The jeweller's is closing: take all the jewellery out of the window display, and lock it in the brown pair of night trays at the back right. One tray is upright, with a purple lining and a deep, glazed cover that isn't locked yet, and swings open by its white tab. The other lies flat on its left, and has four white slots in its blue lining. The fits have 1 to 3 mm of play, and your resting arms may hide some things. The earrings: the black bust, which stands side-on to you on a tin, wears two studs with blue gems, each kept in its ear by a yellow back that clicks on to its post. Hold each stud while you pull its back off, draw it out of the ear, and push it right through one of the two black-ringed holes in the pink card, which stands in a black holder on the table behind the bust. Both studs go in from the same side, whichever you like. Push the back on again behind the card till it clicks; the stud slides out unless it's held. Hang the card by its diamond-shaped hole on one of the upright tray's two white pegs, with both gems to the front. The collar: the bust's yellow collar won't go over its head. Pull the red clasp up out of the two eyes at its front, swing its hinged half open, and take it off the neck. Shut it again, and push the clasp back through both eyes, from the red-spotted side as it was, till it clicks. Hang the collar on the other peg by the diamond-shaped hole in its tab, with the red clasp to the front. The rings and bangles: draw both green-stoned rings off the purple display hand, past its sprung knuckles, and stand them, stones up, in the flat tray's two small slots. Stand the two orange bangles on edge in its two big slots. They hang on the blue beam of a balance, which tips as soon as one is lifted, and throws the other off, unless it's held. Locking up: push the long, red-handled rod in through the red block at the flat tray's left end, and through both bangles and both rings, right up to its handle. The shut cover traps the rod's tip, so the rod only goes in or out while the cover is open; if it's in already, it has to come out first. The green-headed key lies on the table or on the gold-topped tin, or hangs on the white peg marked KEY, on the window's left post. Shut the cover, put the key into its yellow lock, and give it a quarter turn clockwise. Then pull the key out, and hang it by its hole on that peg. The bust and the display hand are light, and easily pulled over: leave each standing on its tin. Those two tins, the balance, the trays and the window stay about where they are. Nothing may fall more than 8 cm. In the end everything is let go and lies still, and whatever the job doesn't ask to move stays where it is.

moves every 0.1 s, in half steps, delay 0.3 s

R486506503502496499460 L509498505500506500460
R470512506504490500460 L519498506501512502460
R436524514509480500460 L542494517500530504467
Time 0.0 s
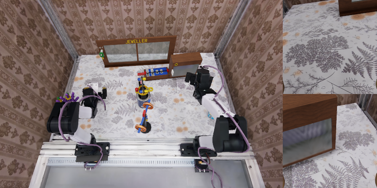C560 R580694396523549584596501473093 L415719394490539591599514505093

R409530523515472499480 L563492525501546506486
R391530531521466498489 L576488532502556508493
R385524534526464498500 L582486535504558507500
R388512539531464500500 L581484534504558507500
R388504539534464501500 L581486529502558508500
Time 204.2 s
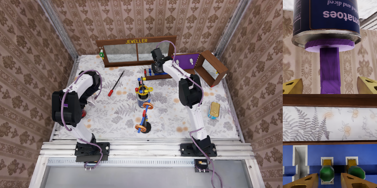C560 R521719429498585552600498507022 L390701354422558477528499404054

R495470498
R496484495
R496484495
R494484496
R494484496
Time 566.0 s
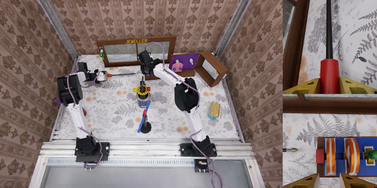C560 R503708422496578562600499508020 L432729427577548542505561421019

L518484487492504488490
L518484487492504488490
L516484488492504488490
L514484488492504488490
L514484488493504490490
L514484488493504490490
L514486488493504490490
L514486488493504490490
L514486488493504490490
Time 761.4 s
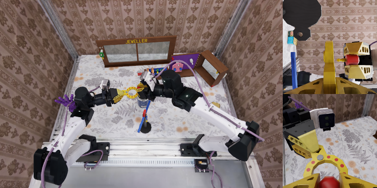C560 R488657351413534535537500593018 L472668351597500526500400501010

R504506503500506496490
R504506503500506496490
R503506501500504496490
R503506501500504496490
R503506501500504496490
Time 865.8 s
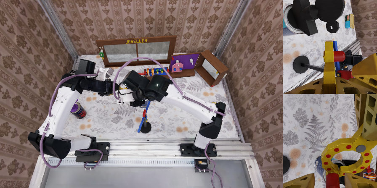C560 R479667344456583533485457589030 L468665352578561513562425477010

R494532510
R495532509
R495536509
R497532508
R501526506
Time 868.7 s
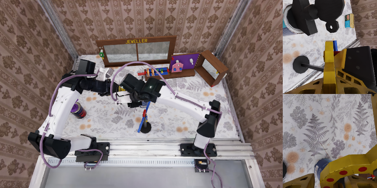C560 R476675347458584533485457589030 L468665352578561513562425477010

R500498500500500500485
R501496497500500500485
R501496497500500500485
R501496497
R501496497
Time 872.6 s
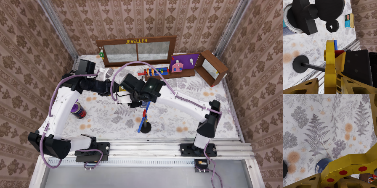C560 R476676347458585532485458590015 L468665352578561513562425477022

L450468493
L456470488
L468480485494508496500
L486496485491510495500
L497502488491508495500
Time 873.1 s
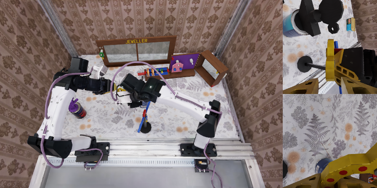C560 R476676347458585532485458590015 L461658352576562519565428476022

L503504492493506495500
L504502498493504495500
L504502500495504494500
L505500502495504494500
L505502502495502494500
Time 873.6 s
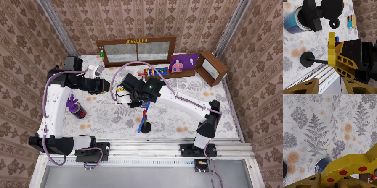C560 R476675347458584533485458589015 L458657350576563516565428476022

L504502503494502492500
L504502505494502492500
L504502505494502492500
L504502505495502494500
L504502503495502494500
L504502505495502494500
L504502505495502494500
L504502505495502494500
L504502505495502494500
L504502503495502494500
L504502503495502494500
L503502501497502495500
hold
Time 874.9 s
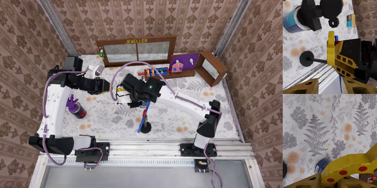C560 R476675347457584533485458589015 L459657350577563515564427476022

hold
hold
hold
hold
L500504500
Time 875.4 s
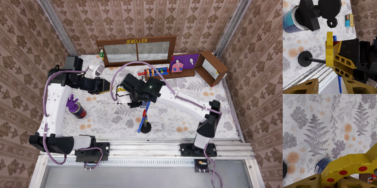C560 R476675347457584533485458589015 L459657350577562515563426476022

L500506500
L500506500
L500506500
L500506500
L500506500
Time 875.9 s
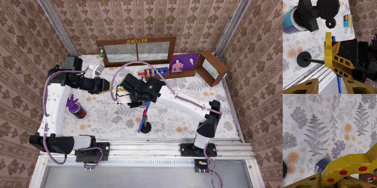C560 R476675347457584533485458589015 L459657351578561515562426476022

L500506500
L500506500
L500504500
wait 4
R514494488504504503490 L507500501503498505512
R526488476504508505490 L517498503506496508512
R551480464509514509490 L525496510512488516507
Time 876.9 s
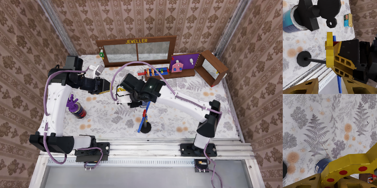C560 R476675347457584533485458589015 L459657351578561514562425476022

R570470452510520515490 L532494520520484522500
R580464454513526518490 L529488528528478524500
R585476478514532520490 L527484538533472526500
R587494500514536520490 L527480547536466527500
R580510512512534516490 L522476549537466524500
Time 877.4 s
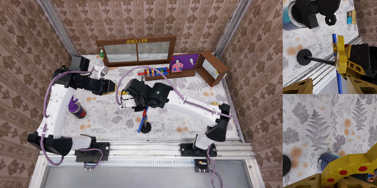C560 R483673342457582539491453588015 L464659349574566513567429476034

R576516523513534518490 L522472554538464524500
R576516532515534522490 L523466560542462522500
R576516536515534522490 L525464559540464518500
R576516541517532521490 L526470563540464518500
R572518543518530522490 L525472564542464517500
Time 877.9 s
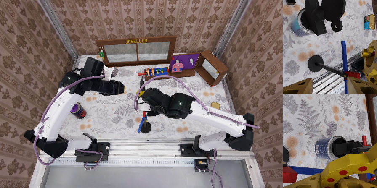C560 R499672340456573552510446583015 L472661350560576525580446474034

R576524545518532522490 L530470561544464516500
R549514532513522518490 L518464556538468508500
R545512533515520517490 L519464557538468506500
R550516538516522519490 L523466556539468507500
R569530546515526517490 L535470552541470511500
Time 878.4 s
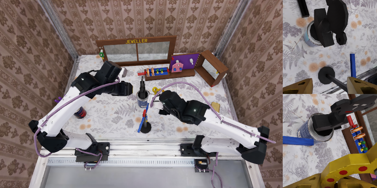C560 R516677347461564567531441574015 L478664353543581539590464474034

R572530547518524518490 L538476555543468510500
R563526547519520520490 L534478557543466510500
R555526544519516520490 L534476555545466509500
R528514529514506515490 L524468548539472503500
R524514531515504517490 L525466546539472503500
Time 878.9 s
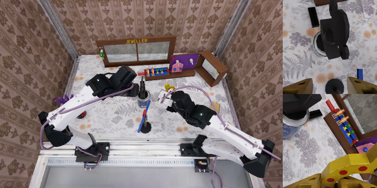C560 R532683356471553580551438560015 L485668357527581553596482479034

R529518537518506518490 L525466546542472504500
R547530546518512518490 L535474543544472507500
R529518532514506515490 L527472538537476502500
R523510533517502516490 L518464536535476498500
R526512539520502517490 L512454534533478495500
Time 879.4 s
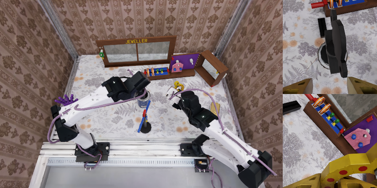C560 R542689363478547586562438549015 L489672360514577563599495485034

R543530548520508517490 L518454531533480495500
R526522534515504513490 L515460526529484495500
R517520539516500514490 L509464522526486494500
R519516544520502514490 L503460521523486493500
R535524554521508516490 L505458520522488491500
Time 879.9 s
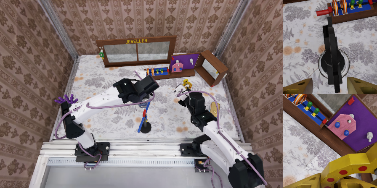C560 R554694371487539591572440536015 L493674363505572569600502490034

R537528558521508516490 L506460517522488491500
R532524560524506517490 L506460517521490492500
R529512564529506517490 L506460517521490492500
R525508564529504517490 L506460517521490492500
R523506565530504516490 L506460517521490492500
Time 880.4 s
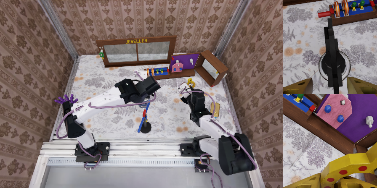C560 R562705381495537593577442528015 L493674363503571570600503492034

R522502567530504516490 L506460517521490492500
R510480553529500515490 L506460517521490492500
R511472559531502514490 L506460517521490492500
R514476564531502514490 L505466515519490493500
R520502568524504513490 L503476514515492495500
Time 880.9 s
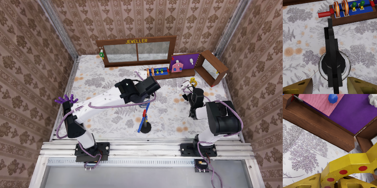C560 R570717392501534594582446519015 L493674363503571570600503492034

R514504547519502511490 L499486512510494497500
R508492543518500509490 L498490510508496498500
R503484543518500509490 L497492508507496501500
R505488547515500508490 L497492508507496501500
R503496530511498508490 L496494506507496501500
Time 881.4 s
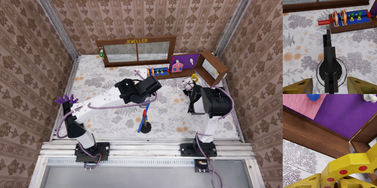C560 R574721404504526597585448510015 L494670365504567575600500495034

R499498521507498505490 L496494506504496500500
R494496519505496506490 L496494506504496500500
R492494520505496506490 L496494506
R489498519503496505490 L496494506
R489506514500496504490 L496494506
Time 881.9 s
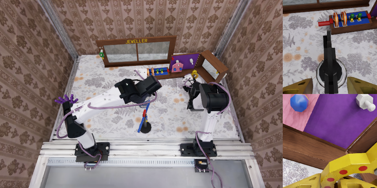C560 R575720411505520598586449506015 L494670365504566575600500495034

R489512514498496505490 L496494506
R489516514495496504490 L498494505
R489520510494496505490 L497496504
R488520503494496505490 L497498504
R490522498494496505490
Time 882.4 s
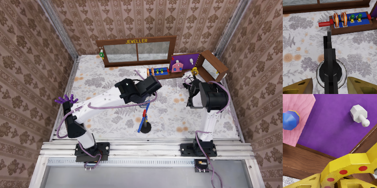C560 R575717416505516599586449504015 L494670365503566575600500496034

R489522496494496505490
R489522496494496505490
R489520496495496504490
R489520496495496504490
R489520496495496504490
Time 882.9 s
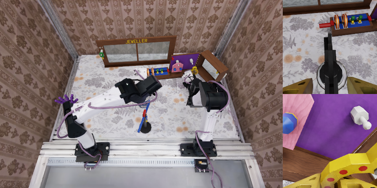C560 R575717417505516599586449504015 L494670365503565576600500497034

R489516496495496504490
R489516496495496504490
R489514496497496504490
R489512496497496504490
R489512496497496504490
R489510496497496504490
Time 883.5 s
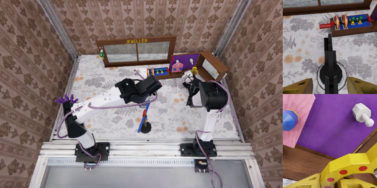C560 R575718417505517598586450504015 L494669366503565576600500497034

R490510498497496504490
R490510498497496504490
R490510498497496504490
R490510498497496504490
R489510496497496504490
R490510498
R492508497
R494508496
R495506498
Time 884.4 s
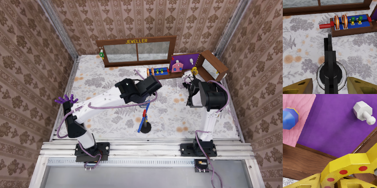C560 R575718417505518598587450504015 L494669366503564576600500497034

R495506498
R495506498
R495506498
R497506504
R500506509
R499504516
R498500519
R498500519
R497502517
R497504517
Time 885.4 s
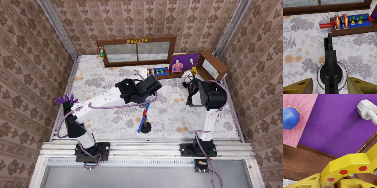C560 R575719419504518598587451505015 L494670366503565576600500497034

R495504518
R495504513
R496504506
R496504502
hold
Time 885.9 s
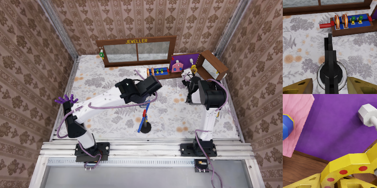C560 R575719422504518598587451505015 L494670366503565576600500497034

R496502506
R492502511
R494502510
R496502506
hold
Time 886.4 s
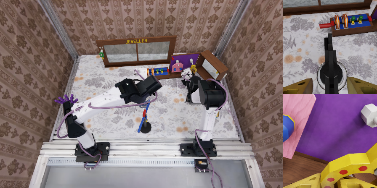C560 R574719423504518598587451506015 L494670366503565576600500497034

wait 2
R502500508
R502500513
R503500510
R503502505
hold
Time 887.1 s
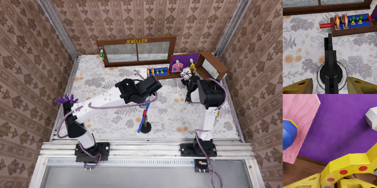C560 R573719424503518598587451506015 L494670366503565576600500497034

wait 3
R502500504
R501500506
R500500509
R501500511
R499502512
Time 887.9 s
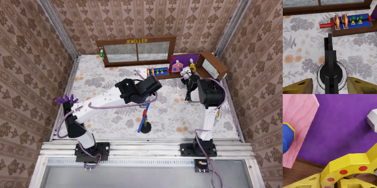C560 R573719426503519598587451506015 L494670366503565576600500497034

R499504512
R499504512
R498504510
R496502511
R496502511
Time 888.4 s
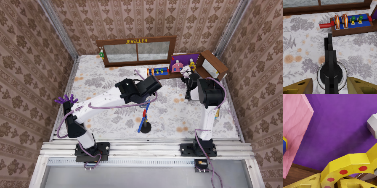C560 R574719428504518598587451506015 L494670366503565576600500497034

R496502511
R497502508
R496502506
R496502502
R496502502
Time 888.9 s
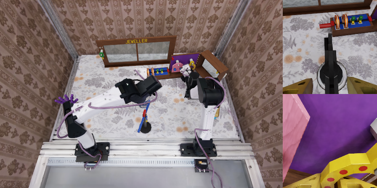C560 R574719431504518598587451506015 L494670366503565576600500497034

R496502500
R496502500
R496500500
R496500500
R496500500
R496500500
R496500500
R496500500
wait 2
R500504500
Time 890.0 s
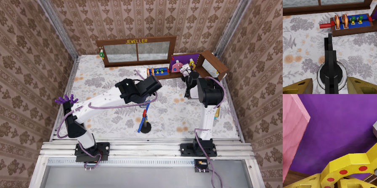C560 R573719431504519598587451506015 L494670366503565576600500497034

R499508498497498499490
R499508498
R499508498
R501508497
R499506498
R499506498
R499506498
R501508497
R501506497
R500506500
R499508498
R499506498
R499506498
R501506497
R499508498
R501506497
R501506497
R499506498
R499506498
R501506497
R499508498
R502506499
R499506498
R499506498
R499506498
R499506498
R501506497497500499514
R499506498497500499509
R499506498497500499507
R500504500
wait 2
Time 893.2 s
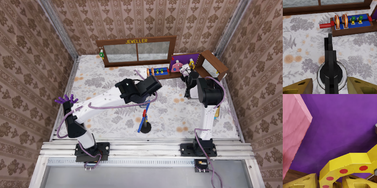C560 R573720431503519598587452507023 L494670366503565576600500497034

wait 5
R502500495
R504498489
R507496474
R509494460
R510490448
R509488446
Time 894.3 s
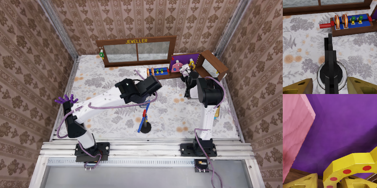C560 R573720431503520598587451507023 L494670366503565576600500497034

R508488454
R509488460
R510472466
R513460471509502500500
R512454474512502501500
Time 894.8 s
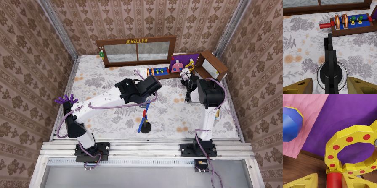C560 R573724423503524597587451510023 L494670366503565576600500497034

R512454479512502501500
R514454478512502501500
R514452478513502500500
R513454480513502500500
R511454486513502500500
